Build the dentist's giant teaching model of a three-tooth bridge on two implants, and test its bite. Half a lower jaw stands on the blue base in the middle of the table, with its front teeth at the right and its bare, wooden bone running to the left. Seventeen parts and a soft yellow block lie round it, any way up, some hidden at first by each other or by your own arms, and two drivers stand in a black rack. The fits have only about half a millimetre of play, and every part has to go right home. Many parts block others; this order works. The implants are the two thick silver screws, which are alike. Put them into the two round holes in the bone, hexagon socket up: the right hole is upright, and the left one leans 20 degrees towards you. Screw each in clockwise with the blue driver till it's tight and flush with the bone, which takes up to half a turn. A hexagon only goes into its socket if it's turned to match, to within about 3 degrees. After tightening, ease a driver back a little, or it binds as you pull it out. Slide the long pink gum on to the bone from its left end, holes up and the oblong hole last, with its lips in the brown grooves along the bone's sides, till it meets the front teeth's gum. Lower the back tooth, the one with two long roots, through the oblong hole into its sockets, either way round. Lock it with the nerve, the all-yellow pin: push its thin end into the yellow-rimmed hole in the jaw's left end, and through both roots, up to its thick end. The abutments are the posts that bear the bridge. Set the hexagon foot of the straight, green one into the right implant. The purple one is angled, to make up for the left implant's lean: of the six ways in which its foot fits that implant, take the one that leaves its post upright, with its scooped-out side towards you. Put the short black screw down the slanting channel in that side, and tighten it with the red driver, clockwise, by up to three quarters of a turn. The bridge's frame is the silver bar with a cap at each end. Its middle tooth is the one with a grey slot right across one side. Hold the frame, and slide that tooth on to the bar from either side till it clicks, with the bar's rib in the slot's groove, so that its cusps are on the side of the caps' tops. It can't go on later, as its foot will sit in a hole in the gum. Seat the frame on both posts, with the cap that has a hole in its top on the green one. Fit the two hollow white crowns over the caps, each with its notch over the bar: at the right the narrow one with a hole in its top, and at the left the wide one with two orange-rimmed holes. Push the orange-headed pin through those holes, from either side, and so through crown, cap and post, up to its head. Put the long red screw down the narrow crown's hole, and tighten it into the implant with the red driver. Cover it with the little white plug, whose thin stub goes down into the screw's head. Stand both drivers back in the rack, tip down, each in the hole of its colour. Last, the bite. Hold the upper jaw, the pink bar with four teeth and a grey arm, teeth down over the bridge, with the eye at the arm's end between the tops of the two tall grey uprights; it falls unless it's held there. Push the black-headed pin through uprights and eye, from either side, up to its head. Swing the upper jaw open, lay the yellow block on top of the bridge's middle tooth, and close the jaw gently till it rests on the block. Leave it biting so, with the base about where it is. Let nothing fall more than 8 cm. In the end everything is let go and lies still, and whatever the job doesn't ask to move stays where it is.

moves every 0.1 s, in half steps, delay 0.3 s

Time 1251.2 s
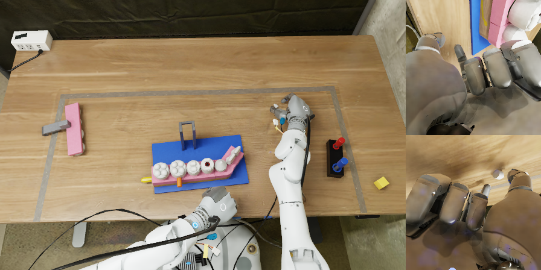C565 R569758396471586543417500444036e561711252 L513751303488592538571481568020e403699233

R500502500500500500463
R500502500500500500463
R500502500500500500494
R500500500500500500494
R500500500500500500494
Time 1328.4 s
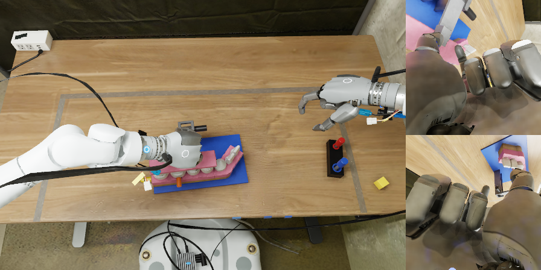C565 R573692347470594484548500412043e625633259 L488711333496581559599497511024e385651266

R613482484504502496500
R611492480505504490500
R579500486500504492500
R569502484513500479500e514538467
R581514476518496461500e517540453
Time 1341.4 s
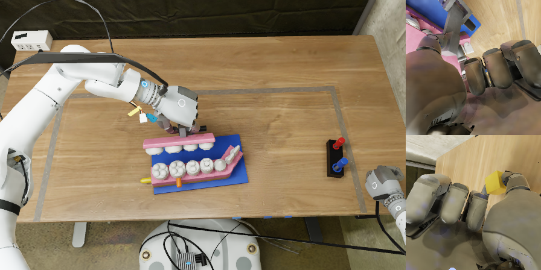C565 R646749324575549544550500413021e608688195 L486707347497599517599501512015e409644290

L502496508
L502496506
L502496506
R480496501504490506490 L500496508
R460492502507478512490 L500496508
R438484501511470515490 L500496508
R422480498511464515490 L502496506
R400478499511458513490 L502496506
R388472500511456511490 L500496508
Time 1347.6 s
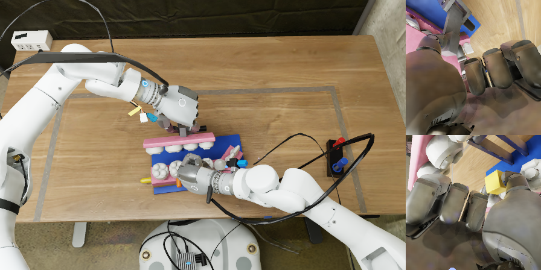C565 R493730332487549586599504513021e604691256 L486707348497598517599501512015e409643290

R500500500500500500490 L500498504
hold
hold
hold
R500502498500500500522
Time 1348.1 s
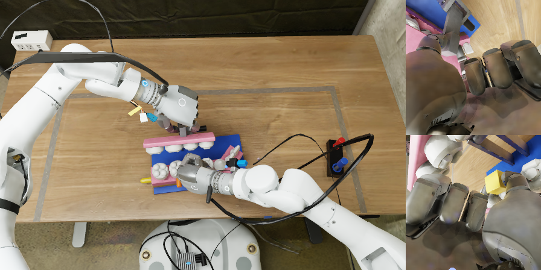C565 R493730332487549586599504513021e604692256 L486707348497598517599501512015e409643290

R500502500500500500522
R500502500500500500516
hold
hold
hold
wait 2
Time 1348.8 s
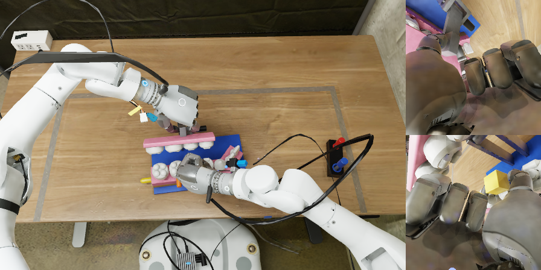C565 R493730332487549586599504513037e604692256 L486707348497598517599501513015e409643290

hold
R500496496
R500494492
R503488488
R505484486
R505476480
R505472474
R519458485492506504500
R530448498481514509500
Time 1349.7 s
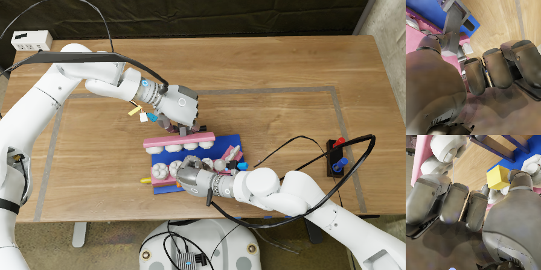C565 R493728329487549586599504513037e604691255 L486707348497598517599501513015e409643290

R549426515477522513500
R561416515471524516500
R585410523467530518500e544448502
R603412526463534520500e564424493
R621424528461536516500
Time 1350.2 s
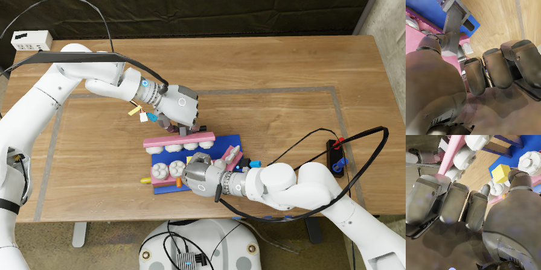C565 R500716325491562578599512502037e606689254 L486707348497598517599501513015e409643290

R625436525459536518500
R631452521457536518500
R633464519455536518500
R633482517457536518500
R631494515455534518500e516474469
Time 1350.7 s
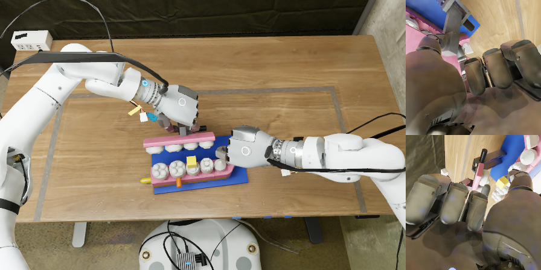C565 R524697328494586551591526468037e619674250 L486707348497598517599501513015e409643290

R626514511453534518500e507488480
R617520514455534520500
R606534510457532520500
R600548509459532518500e498506498
R578556502463526516500e492526502
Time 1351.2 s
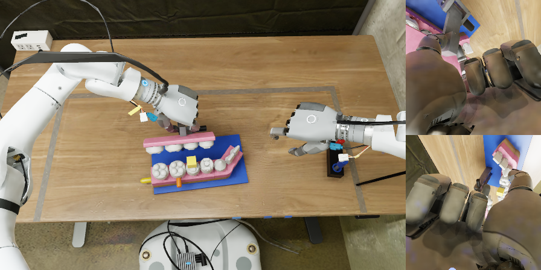C565 R556693331487598515572520433037e625664243 L486707348497598517599501513015e409643290

R558550503469522516500
R540538504477518511500
R530534504482514507500
R514518501490506505500e492524506
R506506502e492522504
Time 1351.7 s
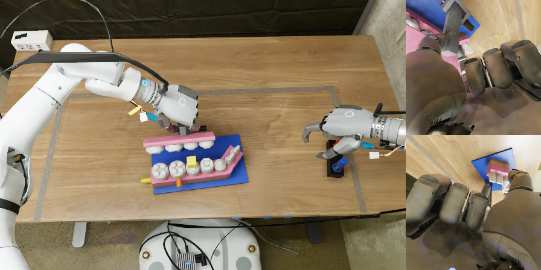C565 R576704333473596489551504414037e625665242 L486707348497598517599501513015e409643290

R496490506
R500490504
R500494502
R500496502
R500496500
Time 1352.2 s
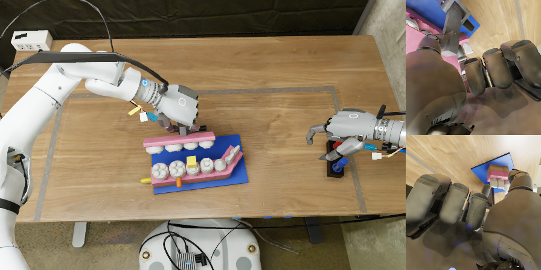C565 R579708333470594483547500412037e623668243 L486707348497598517599501513015e409643290

hold
hold
R498496500
R498496500
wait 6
L502502494506500500490
L503504488514500501490
L503506484518500501490
L503508480518500501490
L503510480512500501490
L503510478512502503490e471500476
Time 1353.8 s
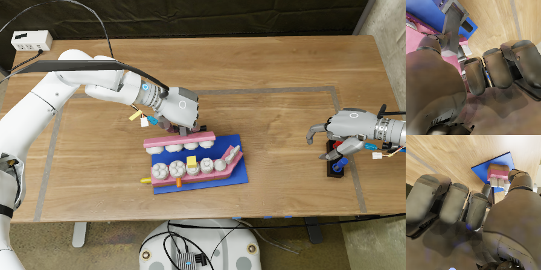C565 R579708333469594484547500412037e623668243 L486707348496597524599501513015e405644288

L503512478514502503490e469502474
L500500500500500500490
L500500500500500500490
hold
L500504492
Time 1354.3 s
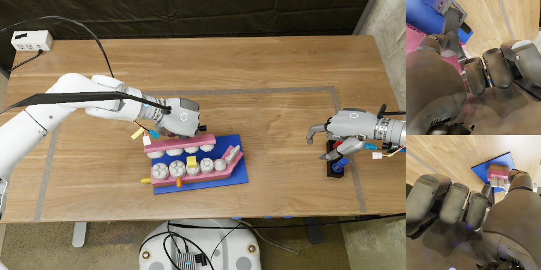C565 R579708333469594484547500412037e623668243 L486708346494593537599500514015e397645281

L500504494
L500502494
L500502494
L501506488506502500490
L501508484514502503490
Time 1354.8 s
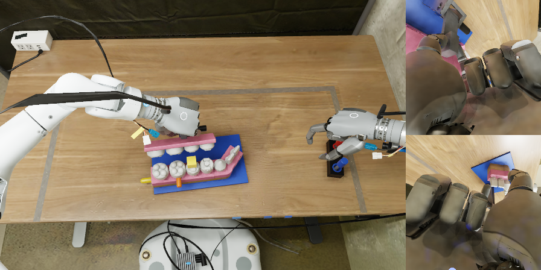C565 R579708333469594484547500412037e623668243 L486708346494592538599500515015e397645281

L501510480516500503490
L503512478516500501490
L503514478516502501490
L503514476516502503490
L500500500500500500490
L500500500500500500490
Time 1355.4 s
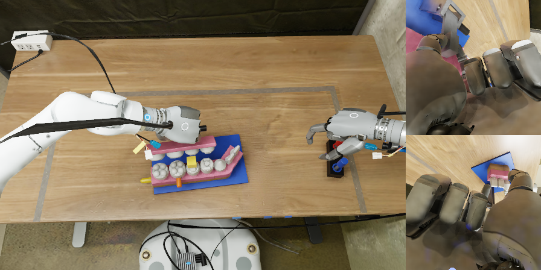C565 R579708333469594484547500412037e623668243 L487709345493587548599500515015e393647276

hold
L500504492
L500504494
L500504494
L500504494
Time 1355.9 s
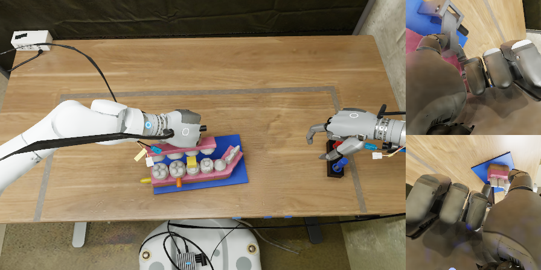C565 R579708333469594484547500412037e623668243 L487709344492584554599500515015e390648274

L500504494498500500519
L500504494498500500519
L500504494500502500513
L499506488
L501508486
L503508486
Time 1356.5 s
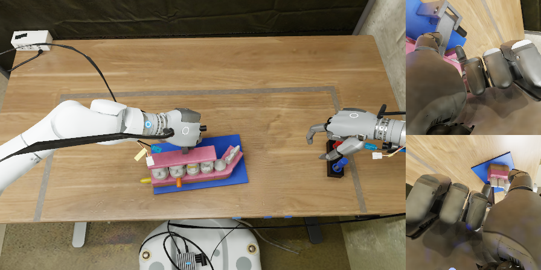C565 R579708333469594484547500412037e623668243 L487708345492583555599499516027e390648273

L503508486
L503510486
L503508486
L503504484
L505500482
L503494480
L503488478
L503480476
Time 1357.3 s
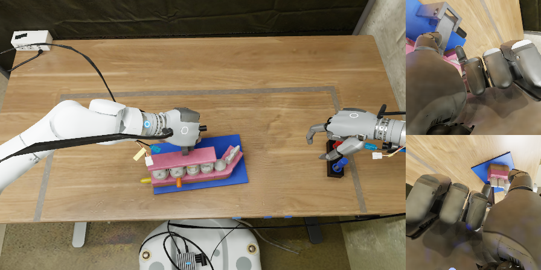C565 R579708333469594484547500412037e623668243 L486708345492583555599499516027e390648273

L505472472
L487468475490494495500
L471470478484486491500
L443468483481478489500
L429466478477474485500
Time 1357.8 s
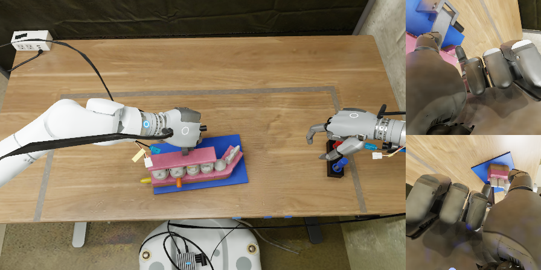C565 R579708333469594484547500412037e623668243 L487702341492584554599498516027e388645271

L403468477475468483500
L387472472471464480500
L377482469471464480500
L373492469471464480500
L372506467469464478500
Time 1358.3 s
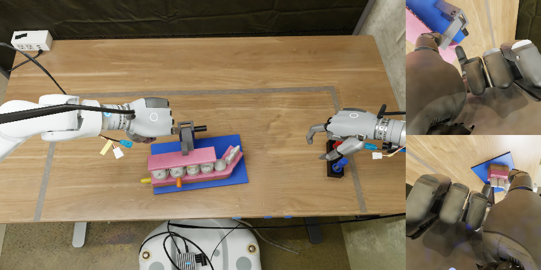C565 R579708333469594484547500412037e623668243 L473693338495593537593491537027e381640261

L372514465469464478500
L374528463469464480500
L366536451463460474500e502564428
L343550446458452468500e502560422
L327560441452444463500e502552422
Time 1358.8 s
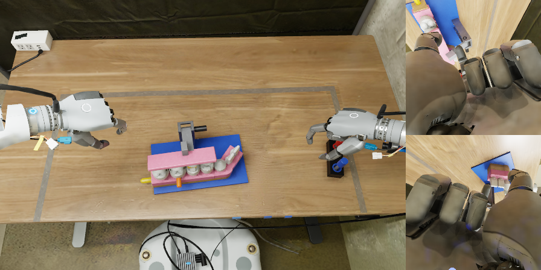C565 R579708333469594484547500412037e623668243 L443688333505599514574487566027e374637240

L331568441452444463500e502552426
L341574443454444465500e504554434
L371572449462452470500e503556446
L406566457469464478500e504552460
L461546472485486489500
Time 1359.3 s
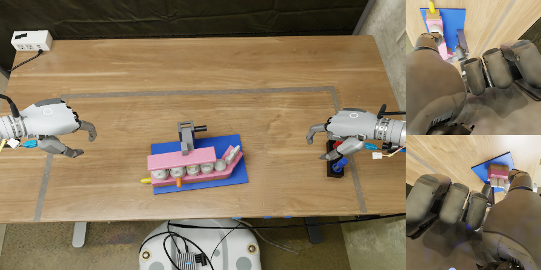C565 R579708333469594484547500412037e623668243 L423693329518598498555492583027e375645233

L503510490496500494500
L508500496
L506504494
L506504492
L508504492
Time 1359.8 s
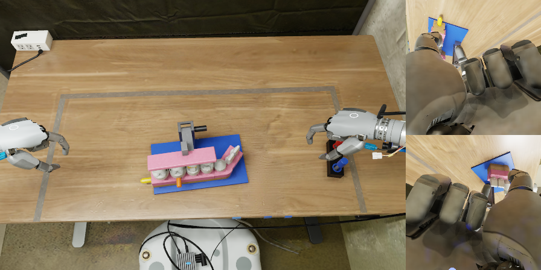C565 R579708333469594484547500412037e623668243 L408702324532594487536500593027e375653226

L508504492
L506502492
L506502492
L508502492
L508502494
L508504494
L508504492
L508504492
L506504492
L508502492
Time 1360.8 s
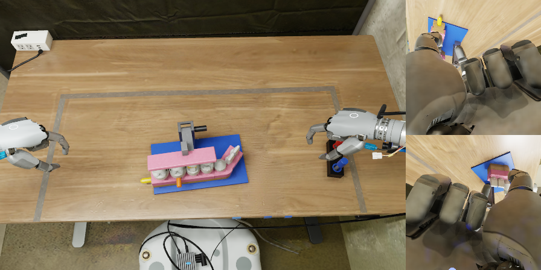C565 R579708333469594484547500412037e623668243 L408702324532594487536500593027e375653227

L508502492
L508502494
L508502494
L508502494
L506504492
L506504492
L508504492
